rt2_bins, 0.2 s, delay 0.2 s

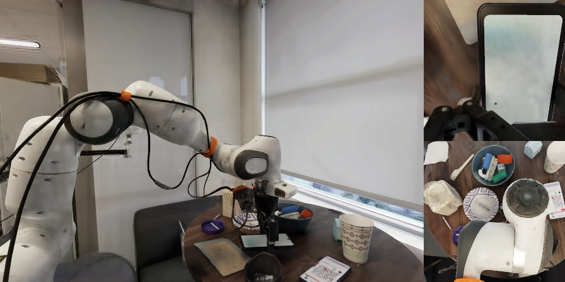R 602 -54 35, 0 0 -100, 40 92 0, 81. Camera 163 -556 411, 44 90 -7, 90 -44 -2

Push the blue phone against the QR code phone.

0 138 116 118 128 127 149 137
